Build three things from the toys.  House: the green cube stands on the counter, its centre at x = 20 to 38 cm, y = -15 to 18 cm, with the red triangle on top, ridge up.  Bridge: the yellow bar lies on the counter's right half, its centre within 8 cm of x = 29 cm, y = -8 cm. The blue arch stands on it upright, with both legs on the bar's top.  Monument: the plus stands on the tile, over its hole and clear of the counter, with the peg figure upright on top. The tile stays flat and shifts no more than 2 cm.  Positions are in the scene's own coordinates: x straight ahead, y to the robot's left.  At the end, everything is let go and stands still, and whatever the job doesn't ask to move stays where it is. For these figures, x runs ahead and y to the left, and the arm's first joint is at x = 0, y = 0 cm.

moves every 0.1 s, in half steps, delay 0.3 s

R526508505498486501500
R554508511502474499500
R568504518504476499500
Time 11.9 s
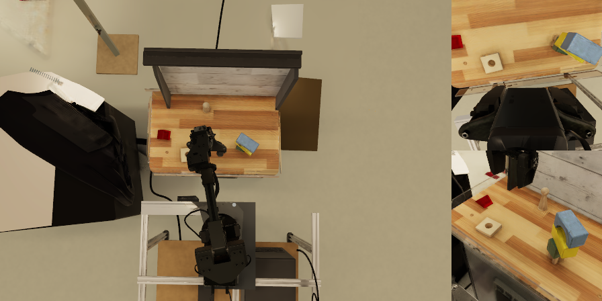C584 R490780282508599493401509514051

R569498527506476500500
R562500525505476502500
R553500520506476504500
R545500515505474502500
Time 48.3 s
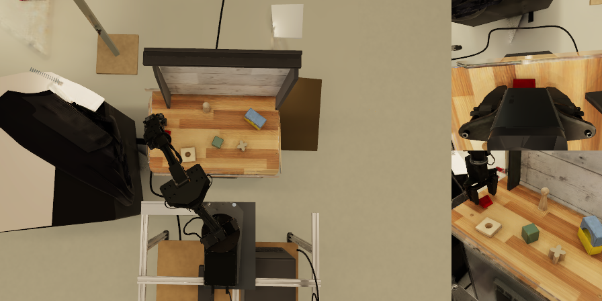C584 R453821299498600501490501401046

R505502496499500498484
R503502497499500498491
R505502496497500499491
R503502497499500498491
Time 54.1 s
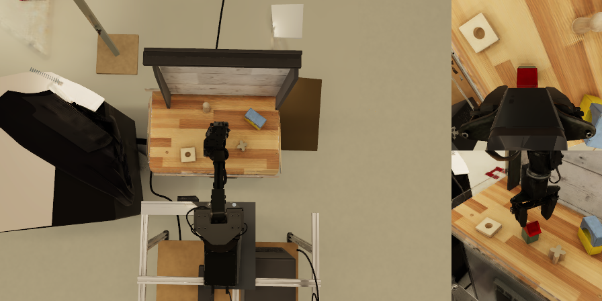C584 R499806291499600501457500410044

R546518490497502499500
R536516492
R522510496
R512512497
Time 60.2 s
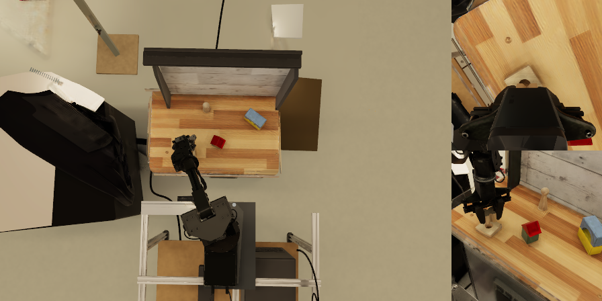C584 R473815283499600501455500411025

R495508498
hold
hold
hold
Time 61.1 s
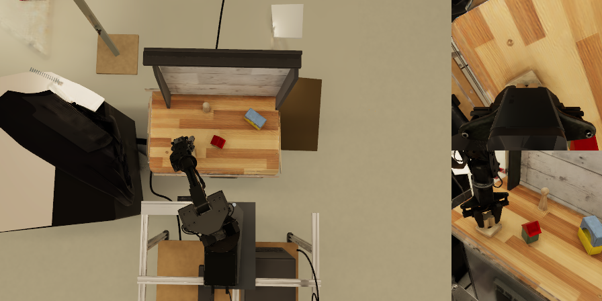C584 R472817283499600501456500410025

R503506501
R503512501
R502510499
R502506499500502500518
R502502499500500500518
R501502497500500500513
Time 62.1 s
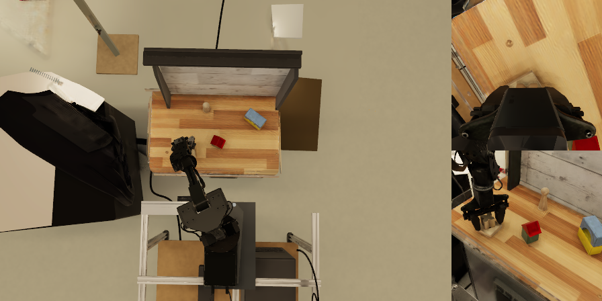C584 R472819283499600501456501410041

R501474504
R502448506
R503434512503502503500
R503432523507502506500
R514448542506506509500
R526462561509512512500
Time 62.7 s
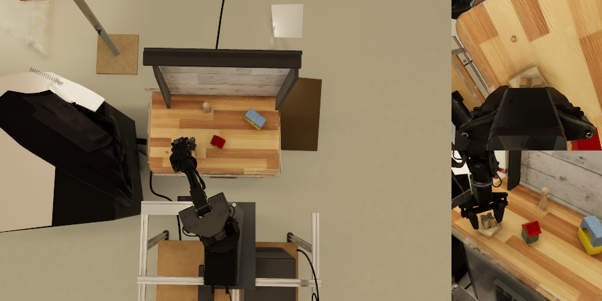C584 R472813283499600500456500410041

R527474558507514512500
R525478559507514512500
R526482565510516515500
R522488549509512512500
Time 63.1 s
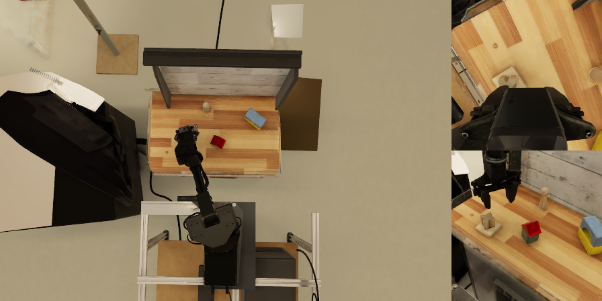C584 R476804293493600507453503412041

R522488545509514512500
R521486552509516518500
R521484554512518519500
R522488549514518518500
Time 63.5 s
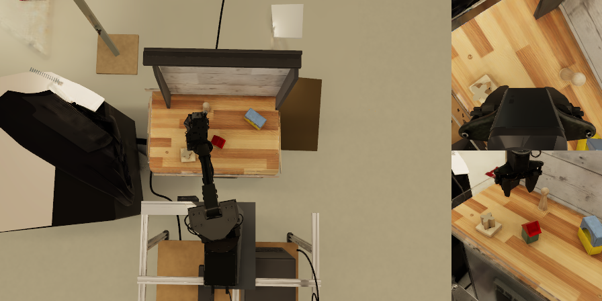C584 R479802302485598512446502416041

R520494544509512512500
R521498541502508506500
R516500535500504504500
R513500527
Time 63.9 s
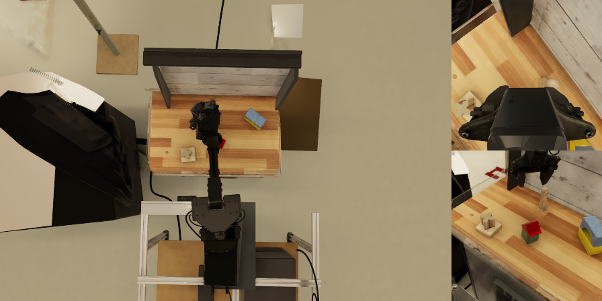C584 R483800312476595521437502423041

R509506518
R506510510499502503500
R503512507
R504510509503502501500
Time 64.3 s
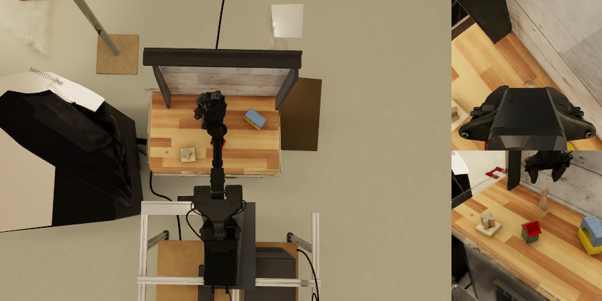C584 R485801318475594523435502424041

R506510509
R504510509
R503506507
R503500507
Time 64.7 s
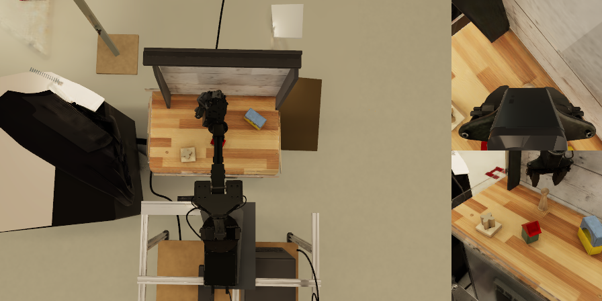C584 R486803318475594522435501424041

R502496506
R502496506
R502496506
R501496504
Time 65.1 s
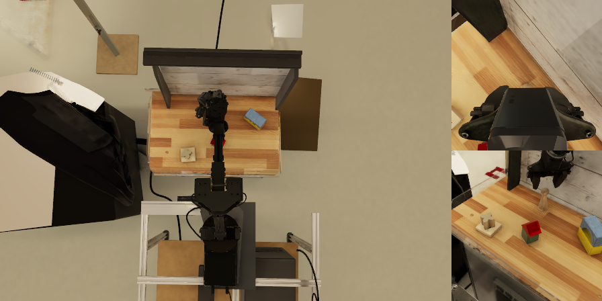C584 R486805319475594522435500424041

R501496504
hold
hold
hold
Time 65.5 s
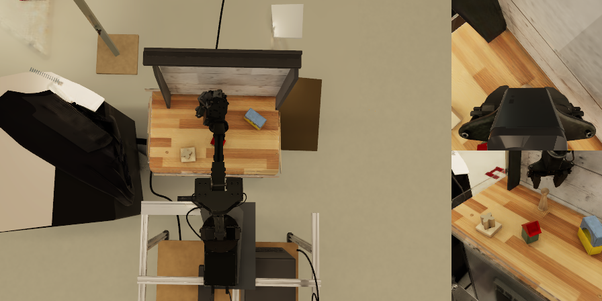C584 R486804320475594523435501424041

hold
R500514500
R502526499
R502532493
R502526493
R499524492
R500522494
R500520494
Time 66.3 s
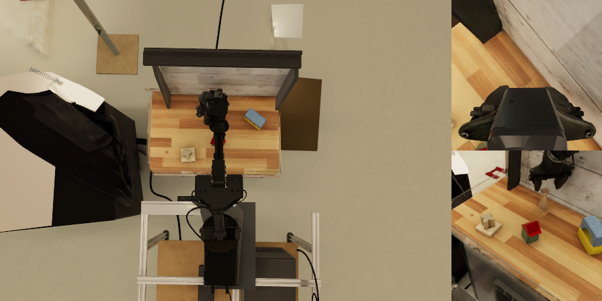C584 R486808320474594524435502424041

R500520494
R499520492
R497514493496500501468
R498510494496500501468
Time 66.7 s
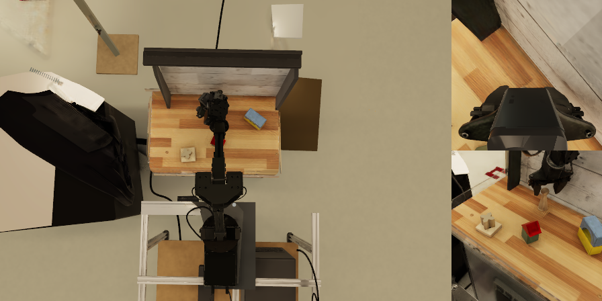C584 R486811320474594525435502424041

R500506496497500499481
R500504496497500499491
R500504494497498499491
R500506494497498499491
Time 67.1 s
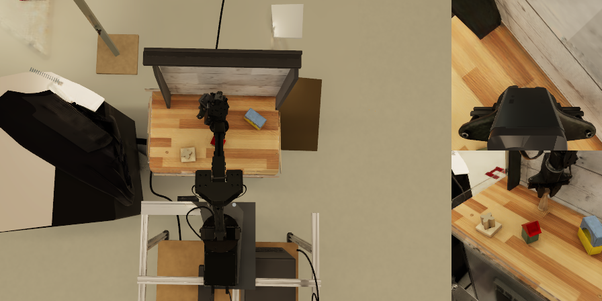C584 R486812320474594524435501424019

R500504496
R499502496
hold
R499504498
R500478500
R503456501500500500490
R492448484502498499490
R483450468504494499490
R474458450502486499490
R467468440502482499490
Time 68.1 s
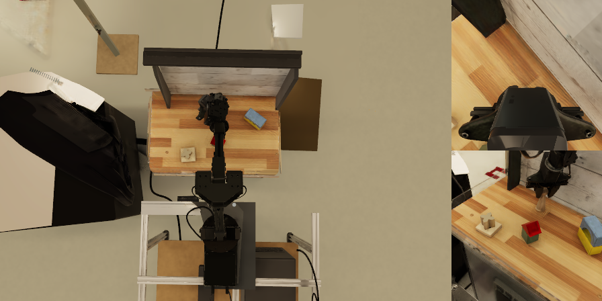C584 R486809318474594522434499425019

R470474447503484501490
R472474446503484501490
R472474440503482501490
R477480459503486501490
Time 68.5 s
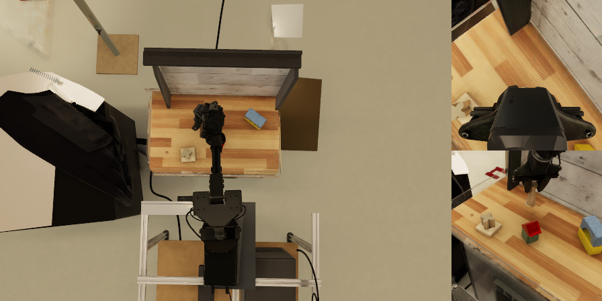C584 R481803308472594520440499420019

R481482469504486500490
R480482461504482499490
R478480455502478499490
R480482461503478501490
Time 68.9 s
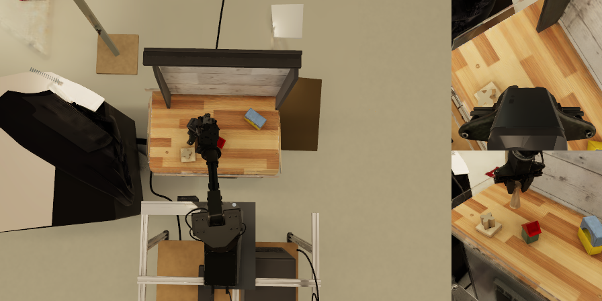C584 R477800297471594517449500414019

R481490462504488500490
R483494462504494499490
R483494468
R489494483
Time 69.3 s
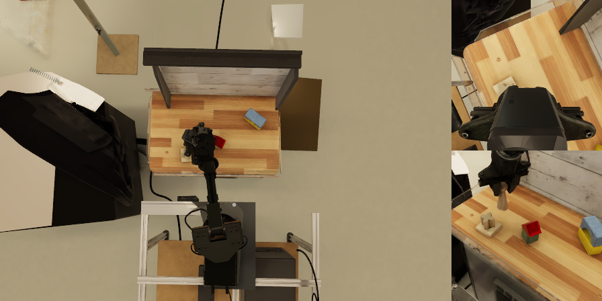C584 R474799290469594514459500409019

R493502492
R494508496
R494510496
R495510498
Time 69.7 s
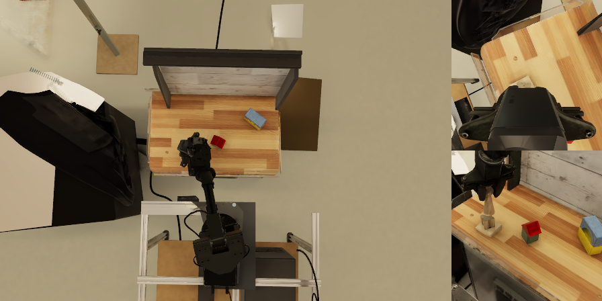C584 R472799284469594513460500408019

R495510498
R493510498
R494506500
R496502500
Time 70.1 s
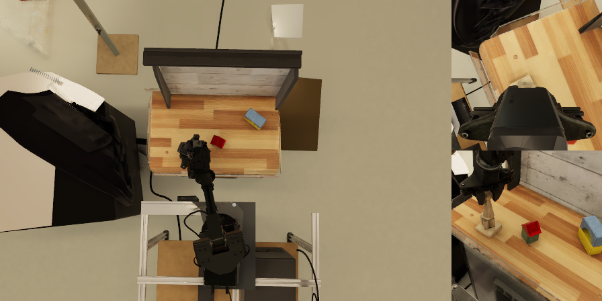C584 R472801284470594515460502408019

R496498501
R494498502
R497498503
R496496501
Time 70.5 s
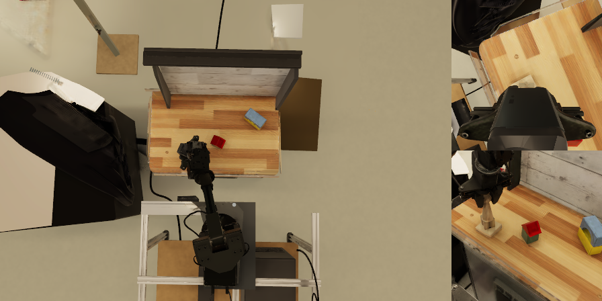C584 R472802283470594514460501408019

R497496503
R499498503
hold
hold
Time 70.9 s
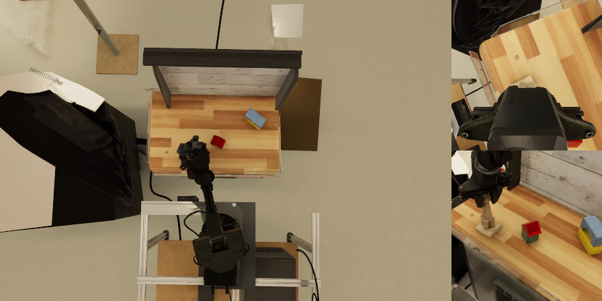C584 R471802283469594515460501408019

hold
R500498504497500499490
R498498507
R500500504
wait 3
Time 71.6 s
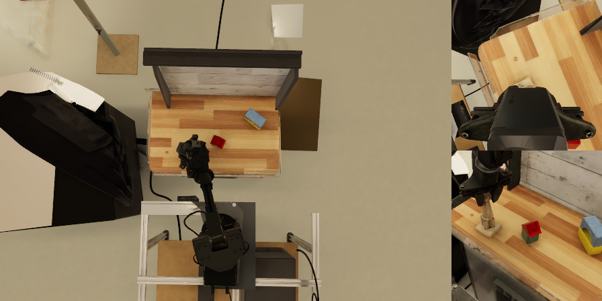C584 R471802284469594515460502408019

R500504500
R499510498500500500490
R499508498503500501518
R501506497500500500518
R501504497500500500513
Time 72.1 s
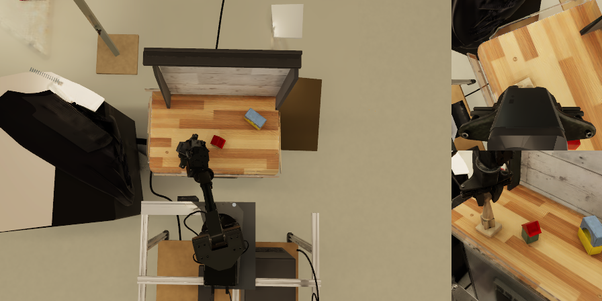C584 R471803284469594514460501408019

R501504497
hold
hold
hold
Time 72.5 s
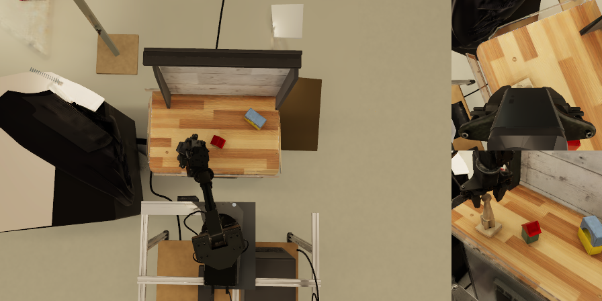C584 R471803284469594515460502408036

hold
R504474500500502500514
R508446503502504499514
R512424504501502497508
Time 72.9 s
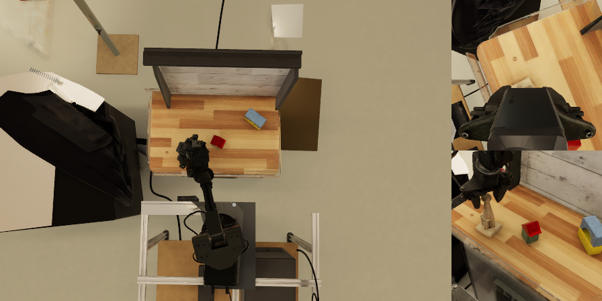C584 R471803284469594515460502408036

R517408506
R524426507
R526446507506498498500
R523468504
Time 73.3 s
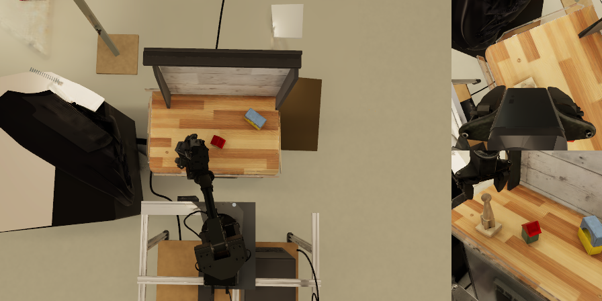C584 R472792283469594512461499408049

R519478503
R512488502
R510492503
R506494500
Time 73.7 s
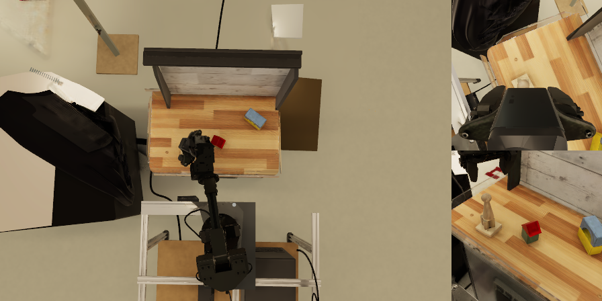C584 R475785284468594514460500408049

R506494500
R506494500
R506494500
R503496501
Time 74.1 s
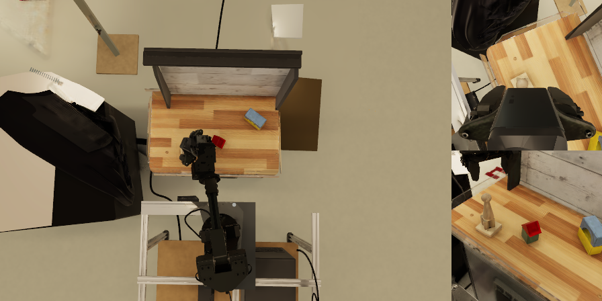C584 R475785285468594514460500408049

hold
hold
hold
hold
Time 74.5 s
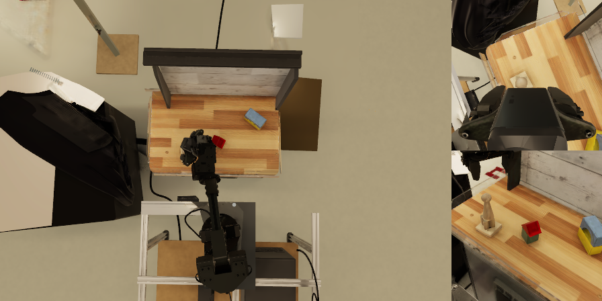C584 R476784285469594514461501408049

hold
hold
hold
hold
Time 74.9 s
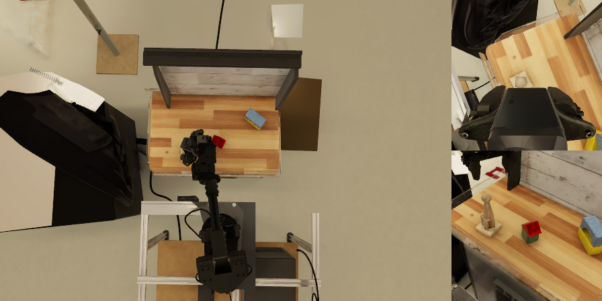C584 R476784285469594515461501408049

hold
hold
hold
hold
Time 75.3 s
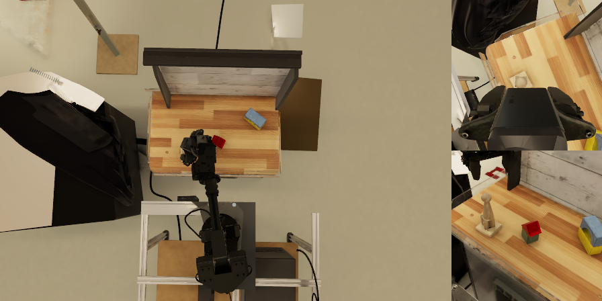C584 R476784285469594515461501408049

hold
hold
hold
hold
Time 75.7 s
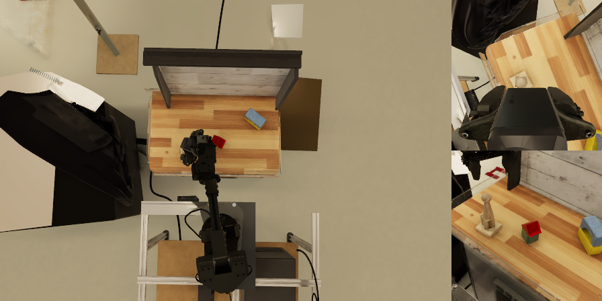C584 R476784285469594515461501408049

done
